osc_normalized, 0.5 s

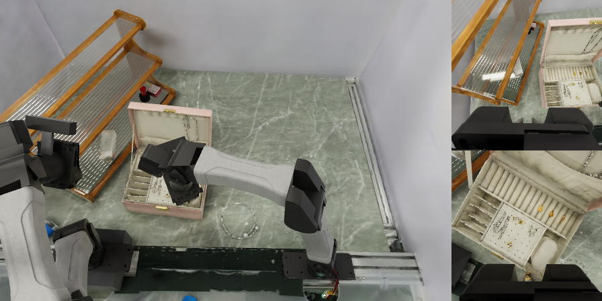R 137 73 117, 25 12 -96, 42 -91 0, 9. L 147 326 239, 62 -11 -77, -16 -99 1, 16. Camera -183 -2 922, 52 -3 -85, 1 -100 4

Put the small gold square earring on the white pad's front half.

[0.014, 0.042, -0.019, 0.000, -0.017, 0.055, 0.86, 0.000, 0.000, 0.000, 0.000, 0.000, 0.000, 0.56]
